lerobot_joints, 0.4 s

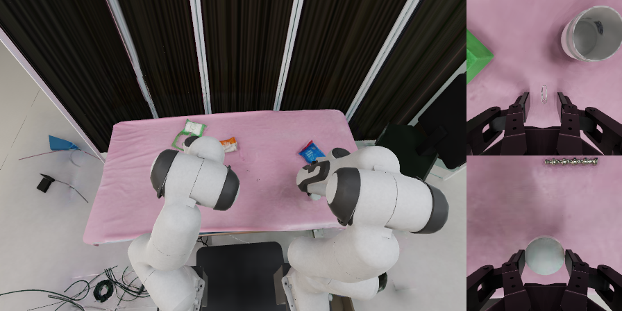R joints -27 0 11 -161 1 161 -61, 356 -354 78, -1 1 -100, -2 -100 -1, 51. L joints -50 28 36 -139 -41 155 34, 466 187 23, -2 0 -100, -84 -54 1, 35. Camera -115 37 1153, 54 -1 -84, -3 -100 -1
{"right_j1.pos": -27.2, "right_j2.pos": 0.0, "right_j3.pos": 10.8, "right_j4.pos": -161.1, "right_j5.pos": 1.1, "right_j6.pos": 160.5, "right_j7.pos": -61.2, "right_grip.pos": 60, "left_j1.pos": -49.8, "left_j2.pos": 27.8, "left_j3.pos": 36.1, "left_j4.pos": -138.6, "left_j5.pos": -40.6, "left_j6.pos": 155.0, "left_j7.pos": 33.5, "left_grip.pos": 41}

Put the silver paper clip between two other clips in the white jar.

{"right_j1.pos": -27.0, "right_j2.pos": 2.2, "right_j3.pos": 10.1, "right_j4.pos": -160.3, "right_j5.pos": -0.9, "right_j6.pos": 162.4, "right_j7.pos": -60.4, "right_grip.pos": 13, "left_j1.pos": -48.7, "left_j2.pos": 28.0, "left_j3.pos": 34.6, "left_j4.pos": -138.7, "left_j5.pos": -42.3, "left_j6.pos": 156.6, "left_j7.pos": 34.3, "left_grip.pos": 42}
